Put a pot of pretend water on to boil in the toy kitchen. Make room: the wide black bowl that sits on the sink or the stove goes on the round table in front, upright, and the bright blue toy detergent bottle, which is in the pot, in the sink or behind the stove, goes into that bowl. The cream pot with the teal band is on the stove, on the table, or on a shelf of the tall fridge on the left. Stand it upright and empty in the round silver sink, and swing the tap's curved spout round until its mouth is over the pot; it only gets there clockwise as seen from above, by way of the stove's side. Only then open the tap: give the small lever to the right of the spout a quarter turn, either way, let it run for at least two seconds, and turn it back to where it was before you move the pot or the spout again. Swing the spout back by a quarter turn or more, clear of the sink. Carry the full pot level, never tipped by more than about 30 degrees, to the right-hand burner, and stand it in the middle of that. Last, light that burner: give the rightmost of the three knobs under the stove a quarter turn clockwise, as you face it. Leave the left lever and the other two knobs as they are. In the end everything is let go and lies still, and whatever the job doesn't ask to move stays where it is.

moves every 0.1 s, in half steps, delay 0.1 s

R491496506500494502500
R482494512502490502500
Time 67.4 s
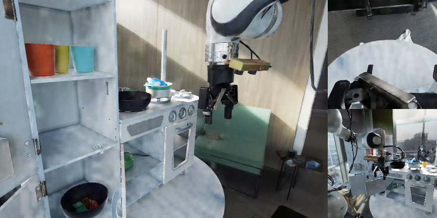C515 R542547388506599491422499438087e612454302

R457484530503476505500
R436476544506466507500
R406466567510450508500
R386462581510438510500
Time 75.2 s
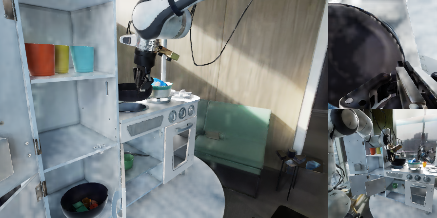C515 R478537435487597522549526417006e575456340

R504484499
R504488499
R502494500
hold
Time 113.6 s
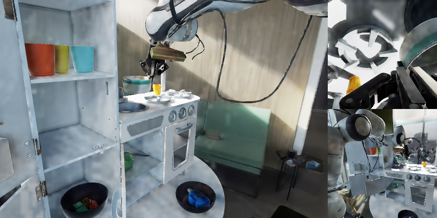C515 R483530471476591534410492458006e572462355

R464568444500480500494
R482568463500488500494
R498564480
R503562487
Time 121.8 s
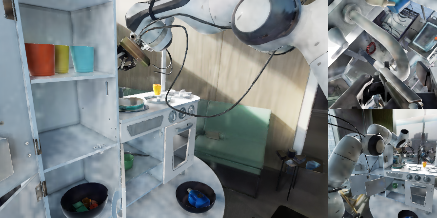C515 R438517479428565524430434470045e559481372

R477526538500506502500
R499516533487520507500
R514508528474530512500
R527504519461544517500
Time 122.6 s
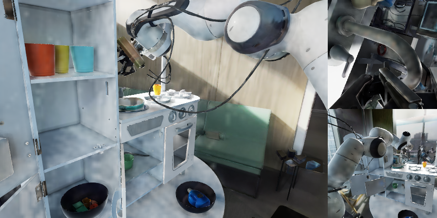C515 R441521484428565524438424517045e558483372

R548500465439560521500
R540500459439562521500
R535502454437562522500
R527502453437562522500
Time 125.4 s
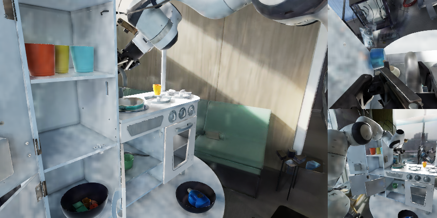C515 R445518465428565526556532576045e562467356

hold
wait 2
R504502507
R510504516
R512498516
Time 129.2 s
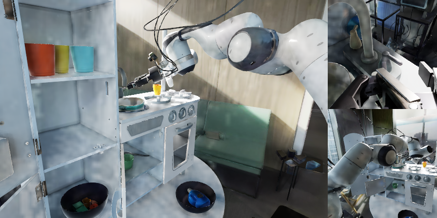C515 R457538488410543491490500600052e566494386

R502504498
R502504498
R502504500
R504502499
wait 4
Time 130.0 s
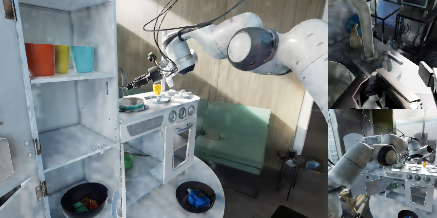C515 R457538488411544492490500600052e566494386

hold
hold
hold
hold
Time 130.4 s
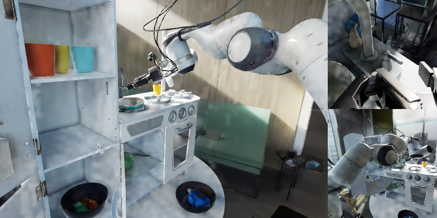C515 R457538488411544492491500600052e566494386

hold
hold
hold
hold
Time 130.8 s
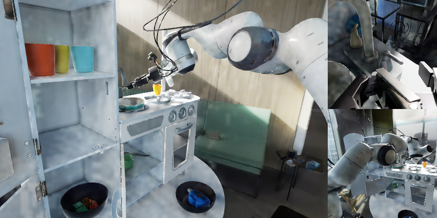C515 R457538487411544492491500600052e566494386

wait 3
R496502501
R494504499
R487506495
R480508492
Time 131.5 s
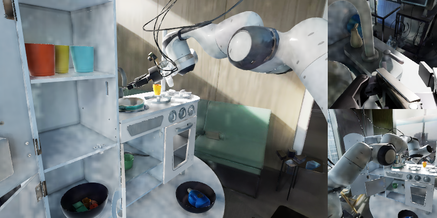C515 R457538487411545492491501600052e566493386

R473510489
R471512488
R471512488
R471512490
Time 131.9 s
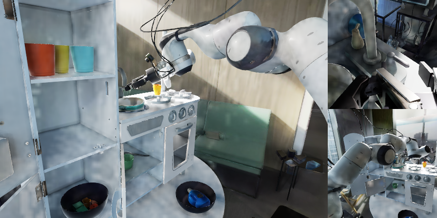C515 R453540485411545492491500600052e565493385

R476510493
R481506496
R487504499
R490502502
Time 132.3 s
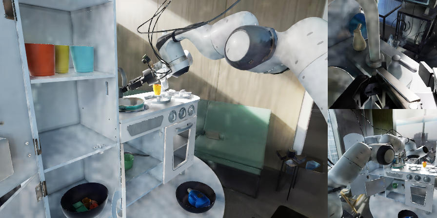C515 R451541484411546492491500600052e563493384

R494500499
R493500497
R494500491
R495498485
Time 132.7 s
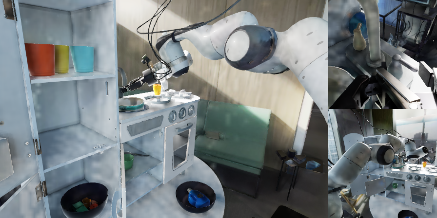C515 R451542483412546492491501600052e563493384

R498494482
R502492479
R508490478501498506500
R510490478502498508500
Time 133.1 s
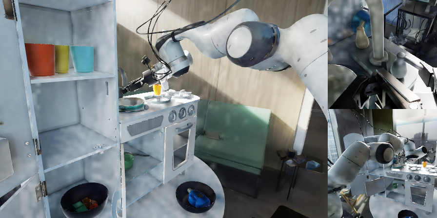C515 R452543482412547492491501600052e564491383

R511490473502498508500
R510490471500498508500
R508490470500498508500
R506488468500498510500
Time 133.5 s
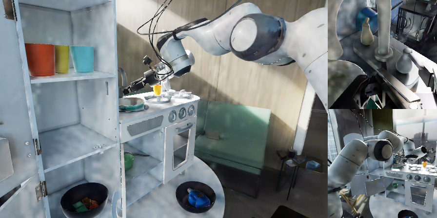C515 R454543479413548492491501600052e565487381

R504488471500498510500
R502488473500500510500
R501488477500500510500
R498486482502500510500
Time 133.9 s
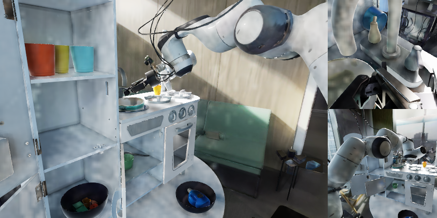C515 R455543476413548492491501600052e566484379

R497486486502498510500
R496486489500498510500
R494486493500500510500
R493486495500500510500
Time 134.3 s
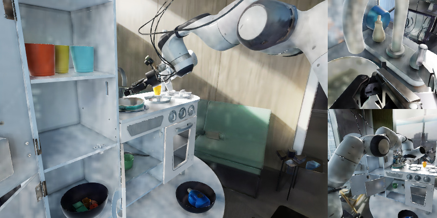C515 R456543473413548492491501600052e567481377

R493486497500500510500
R492484500500500510500
R492484500502500510500
R492486502502500508500
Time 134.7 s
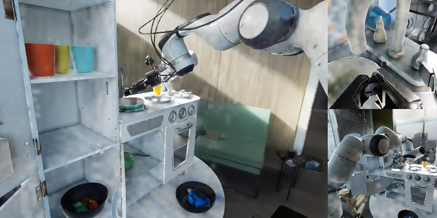C515 R456543473412547492491501600052e567481377

R494490501501498506500
R496494501
hold
hold
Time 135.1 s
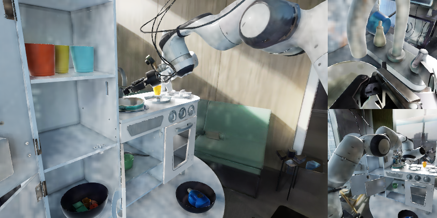C515 R455541473411544492491500600052e568481377

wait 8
R499502504
R497502507
R495502515
R492504522
R490506529
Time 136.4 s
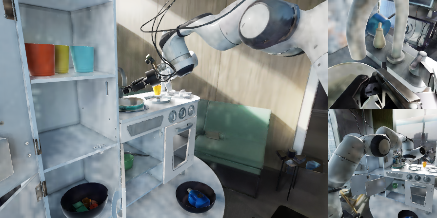C515 R455540474410544492490499600052e568482378

R489508533
R489510535
R491510535
R492512528497500495500
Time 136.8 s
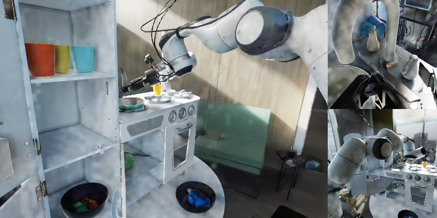C515 R453540477410542492490499600052e567485380

R495512524499500494500
R497512517498500492500
R498512511498500492500
R500512510498500492500
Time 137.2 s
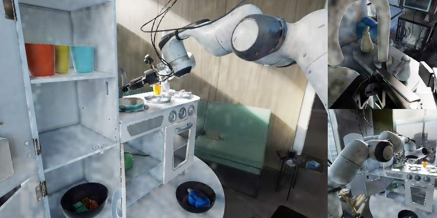C515 R452540480409541492490499600052e566489382

R500512510498500492500
R501512514498500492500
R502514518498500492500
R505514522498502492500
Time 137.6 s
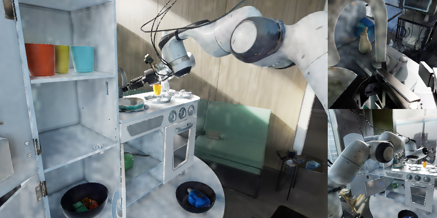C515 R452540481409541492490498600052e566490383

R507514523498502492500
R507514523498500492500
R507514525498500492500
R505512525498500492500
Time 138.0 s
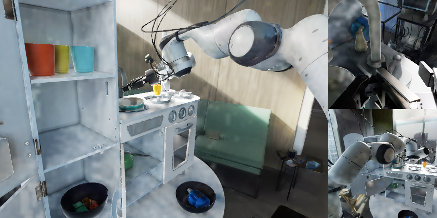C515 R453540484409541492490498600052e565492384

R503514524498500492500
R503514522498500492500
R502514520498502492500
R504512520498502492500
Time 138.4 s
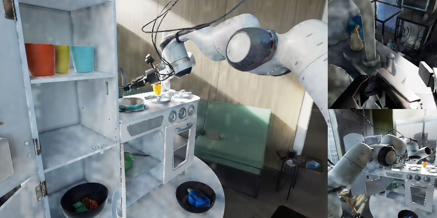C515 R453540487409542492490498600052e565495386

R504512518498500492500
R504512518498500492500
R504512518498500492500
R504514518498502492500
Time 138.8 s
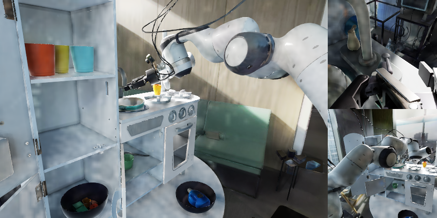C515 R453540488410542491490499599052e565497387

R503514516498502492500
R503514516498502492500
R501514514498502492500
R501514512498500492500
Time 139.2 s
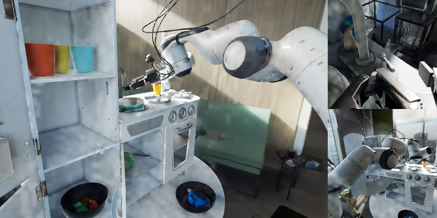C515 R453540490409542492490499600052e564500388

R502514510498500492500
R502514508498500492500
R501514506498502492500
R503514505498502492500
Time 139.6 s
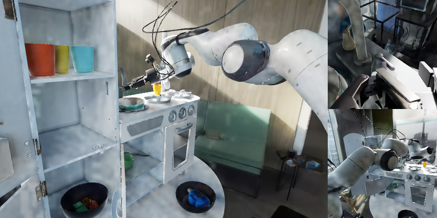C515 R453540491409541491490499599052e564502389

R503514503498502492500
R501512504499502494500
R498508500
R498504498
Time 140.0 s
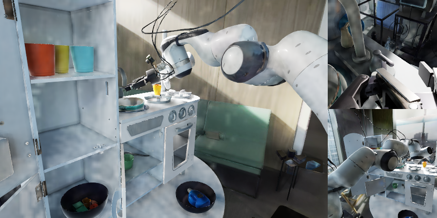C515 R454541491410543492491500600052e564502389

R498502498
hold
hold
hold
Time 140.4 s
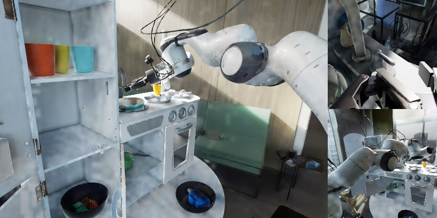C515 R453542491411544492491500600052e563502389

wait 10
R506496501
R511494502
R523482501498502498500
R535470499
R547446488491510496500
R556428476486516493500
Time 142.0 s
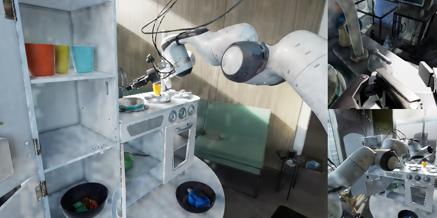C515 R456539493411545494493500600052e565499388

R559404453479526486500
R560388434474536483500
R550384408467546480493
R541388385464556477493
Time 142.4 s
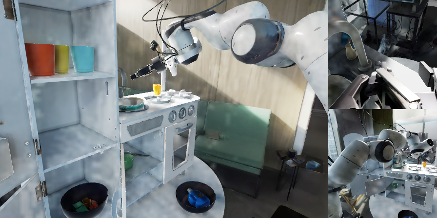C515 R462522490413548502508512599051e568484379

R523412368462560477494
R511434361462562477500
R501466369467556480500
R494488385470552486500
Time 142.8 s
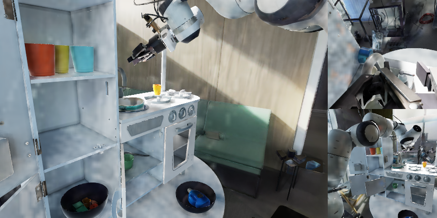C515 R461506474421559517539526588044e570467361

R494508413478540490500
R495518438484530493500
R504520462491518494500
R510516479495510495500
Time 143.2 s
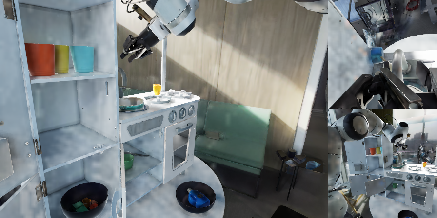C515 R458505464427563525554533577044e571461352

R512512487499504496500
R508508490
R506506489
R503504485
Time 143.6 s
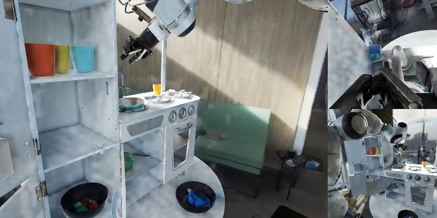C515 R459506464428564525556533576044e572460351

R501502487
R500502490
R501500494
hold
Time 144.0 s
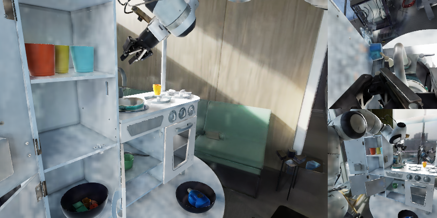C515 R459507462428565526556532576045e572460350

hold
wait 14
R493506506
R487510507
R474524512498502500500
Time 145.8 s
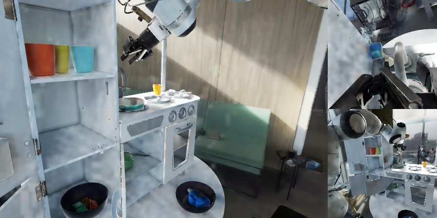C515 R459507462428565526556532576045e572460350

R459534517
R445542522
R436546526498502502500
R438544527
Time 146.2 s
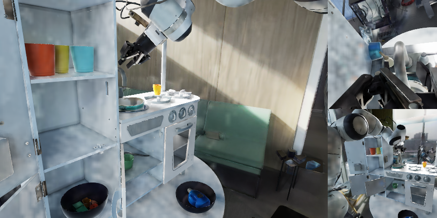C515 R455513463429566525557533575045e569462352

R443540529
R459526529501498504500
R474516530505496503500
R486504530518484498500
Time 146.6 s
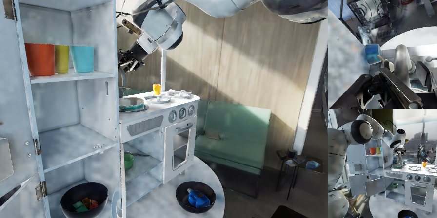C515 R450519467429566526558533575045e565466356

R494496530531472493500
R498492529547458488500
R500492529554448482500
R498492527559444481500
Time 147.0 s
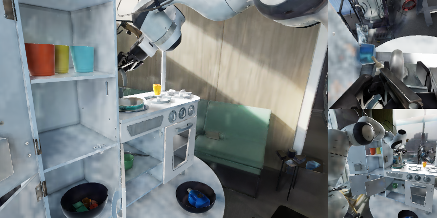C515 R450519469429565527548517586045e564468358

R496494528561440479500
R494496528563438478500
R491496526563438478500
R489498527563438478500
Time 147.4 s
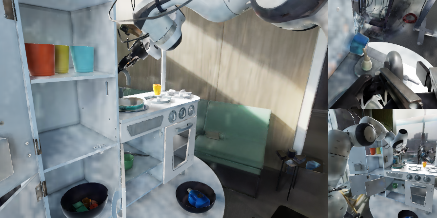C515 R450518473429565527518479596045e564469361

R487498527563438478500
R485498528563438478500
R482498530563438478500
R478500531563438478500
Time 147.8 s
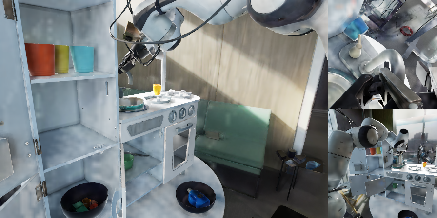C515 R449517476429565528486449585045e563472364

R475500534562438477500
R469500535562438477500
R464500534561438479500
R460502531559438479500
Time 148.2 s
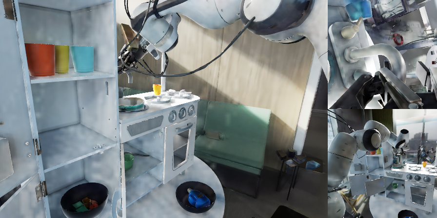C515 R446518480430565529457429556045e561476368

R457502530557440480500
R462500524546450484500
R469500519534460489500
R481498514521474493500
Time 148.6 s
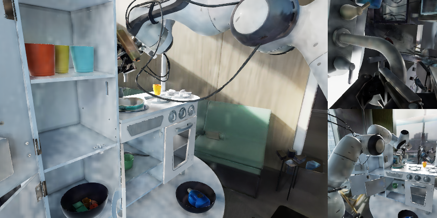C515 R441518483430565528441424527045e559481371

R490496510512482498500
R495496507504488499500
R499496504502490500500
R501496504500492500500
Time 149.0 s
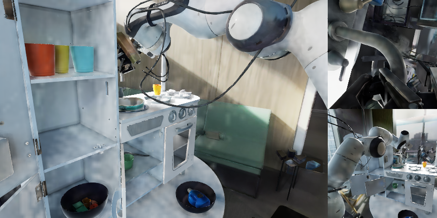C515 R439518484429565528438424518045e557484373

R503496503500492500500
R503496503
R503496503
R501496504
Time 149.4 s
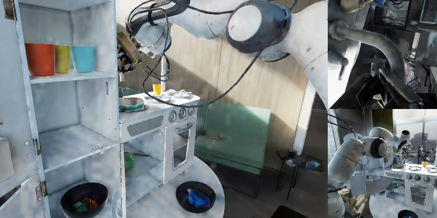C515 R439518484428565526437424517045e558485374

hold
hold
hold
hold
